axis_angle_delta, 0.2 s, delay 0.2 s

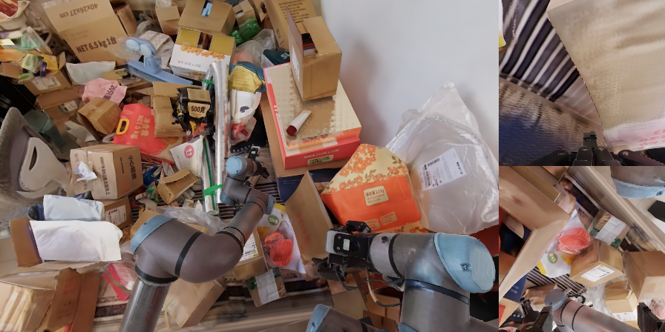R 270 -178 497, 39 31 -87, -62 79 1, 88. L 764 -170 117, 35 -51 -79, 84 55 2, 0. Camera 148 43 1115, 54 -12 -83, -22 -98 0

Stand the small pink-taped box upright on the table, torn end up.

right position: 0.0 0.0 0.0; rotation: -0.05 0.01 -1.00 0.1
left position: 2.2 0.6 -0.1; rotation: 0.97 -0.25 -0.03 2.6; gripper: 0.0
